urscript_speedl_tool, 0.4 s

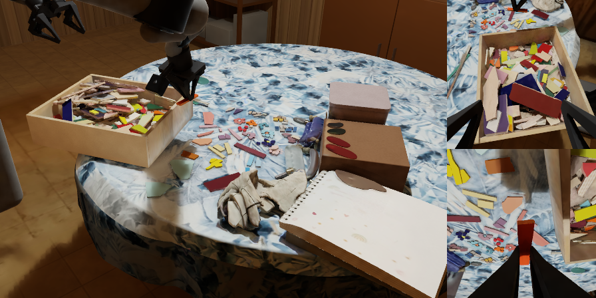R -84 464 998, 15 97 20, -80 1 59, 11. L -411 354 1143, 71 61 -36, -45 1 -89, 89. Camera 605, 1 53 85, 100 -1 0

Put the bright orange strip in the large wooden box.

speedl(in_tool([-0.006, 0.114, 0.002, 0.01, 0.00, 0.01]), a=5) # right
rq_move(255) # right
speedl(in_tool([0.000, 0.000, 0.000, 0.00, 0.00, 0.00]), a=5) # left
rq_move(2) # left
